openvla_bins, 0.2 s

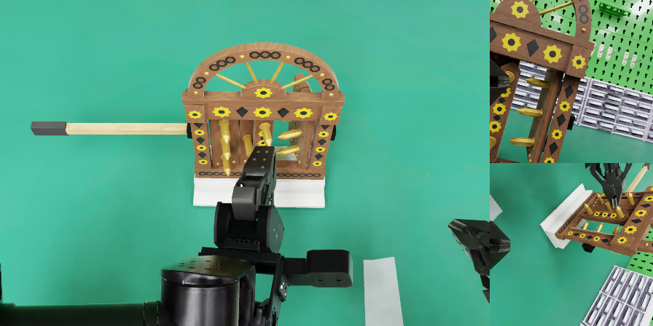R 262 85 701, -44 -31 84, 73 -66 14, 0. L 25 -9 759, 19 -85 49, 25 53 81, 0. Camera 832, 0 -50 -86

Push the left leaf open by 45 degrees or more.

128 128 128 128 128 128 0 129 125 130 128 128 128 0
